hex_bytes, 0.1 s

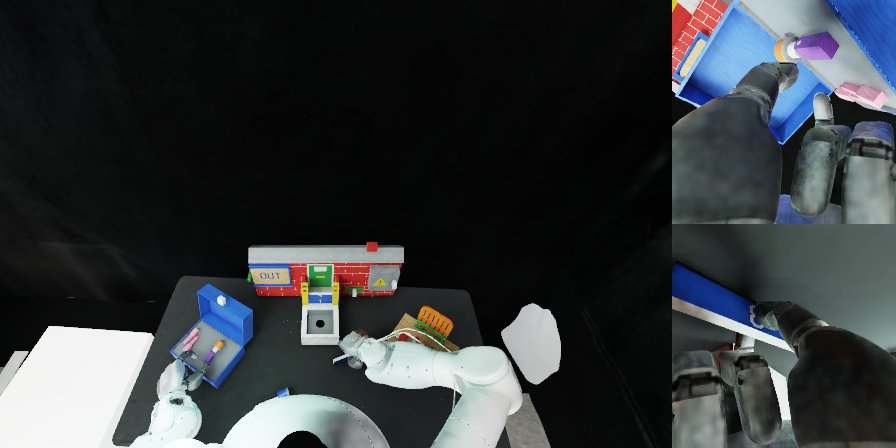R 74 1167 463, -3 100 6, 29 7 -96, 7, tips -46 -84 194, -45 -98 193, -26 -72 102, -8 -80 92, 10 -88 83. L -402 1094 417, 31 68 66, -89 -4 45, 25, tips -44 80 192, -44 114 192, -23 77 100, -6 82 91, 13 89 80. Camera 1183, 2 73 68, 100 -3 0

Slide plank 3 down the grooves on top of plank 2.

80080080080580980AFFF800800800800800800800800800800800800800800800800800800800800800BFB800800800800800800800800800800800800800800800
